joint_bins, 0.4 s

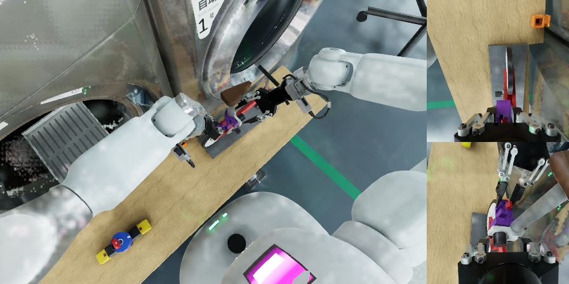R joints -20 -7 -32 113 30 5 -40, 401 -282 416, 38 54 -75, 91 -8 40, 53. L joints -45 -85 92 -89 92 -32 -23, 413 -201 411, -4 -47 -88, 100 -7 -1, 25. Camera 203 13 1180, 23 -20 -95, -66 -75 0

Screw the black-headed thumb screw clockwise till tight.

117 105 96 149 79 159 219 144 128 128 128 128 128 128 128 25
